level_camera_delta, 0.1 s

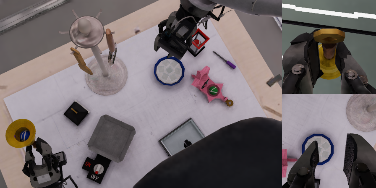R 63 874 309, -43 76 -48, -82 -11 57, 31. L -284 893 61, -26 -37 89, -96 -1 -28, 14. Camera 1134, 0 98 21, 100 0 0

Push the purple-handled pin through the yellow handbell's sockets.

R513517502505483494499 L500500500500500500486
